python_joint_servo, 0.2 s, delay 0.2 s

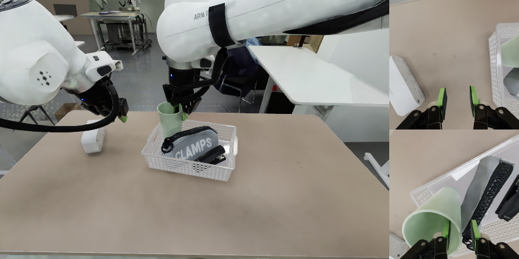R joints 20 26 26 -86 -10 114 88, 522 53 149, 4 6 -100, -63 -77 -7, 31. L joints -16 -17 0 -146 -6 153 1, 505 255 141, 37 -17 -91, -19 -98 11, 36. Camera 21 9 484, 78 -1 -62, 1 -100 2
right.servo_j([0.342, 0.446, 0.451, -1.506, -0.177, 1.982, 1.532])
right.gripper.move(0.031)
left.servo_j([-0.275, -0.290, -0.002, -2.543, -0.113, 2.677, 0.019])
left.gripper.move(0.036)

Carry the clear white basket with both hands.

right.servo_j([0.338, 0.441, 0.450, -1.515, -0.174, 1.988, 1.526])
right.gripper.move(0.030)
